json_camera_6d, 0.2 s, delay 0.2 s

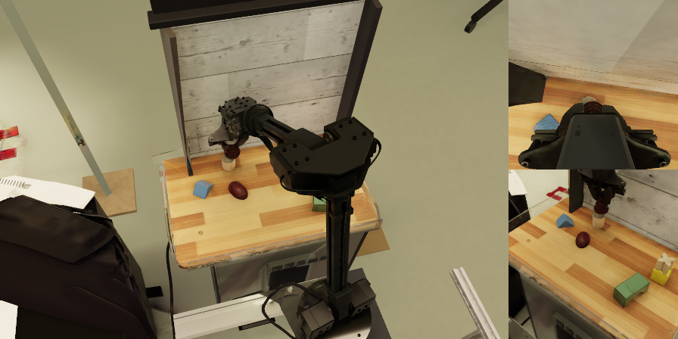R -44 -55 832, -14 26 96, 93 -29 21, 20. Camera 744, 0 -56 -83
{"arm": {"position": [-0.044, -0.055, 0.832], "rotation": [-0.336, -0.921, 0.199, 0.932, -0.295, 0.211], "gripper": 0.020}}

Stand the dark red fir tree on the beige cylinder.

{"arm": {"position": [-0.052, -0.048, 0.845], "rotation": [-0.338, -0.914, 0.226, 0.933, -0.293, 0.208], "gripper": 0.008}}
